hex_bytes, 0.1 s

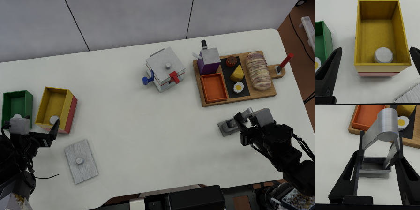R 276 785 227, -29 54 79, 93 -4 37, 46. L -368 796 221, 10 45 89, 99 0 -11, 96. Camera 922, 0 95 33, 100 0 0

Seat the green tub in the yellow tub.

7EB8038088008008008E28027457EC85280E7D5009
